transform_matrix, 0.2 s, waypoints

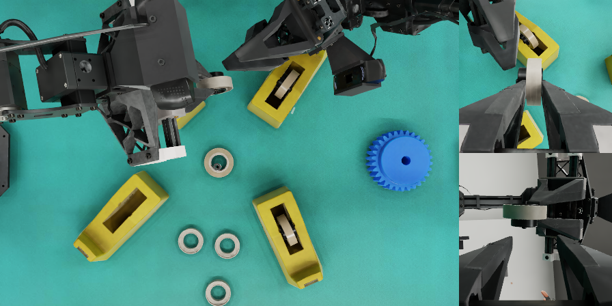R 121 0 224, -54 75 38, 8 -41 91, 36. L 84 46 254, 13 -66 -74, -98 -20 1, 11. Camera -1 13 722, 2 0 -100, 1 -100 0
right matrix: -0.837 0.075 -0.542 0.121 -0.522 -0.409 0.749 0.000 -0.165 0.909 0.382 0.224; gripper: 0.036
left matrix: 0.159 -0.979 0.128 0.084 -0.723 -0.204 -0.660 0.046 0.672 0.012 -0.740 0.254; gripper: 0.011

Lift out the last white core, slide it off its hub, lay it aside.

right matrix: -0.835 0.072 -0.546 0.120 -0.523 -0.417 0.744 0.002 -0.174 0.906 0.385 0.226; gripper: 0.037
left matrix: 0.149 -0.979 0.139 0.087 -0.705 -0.204 -0.679 0.040 0.693 0.003 -0.721 0.263; gripper: 0.000
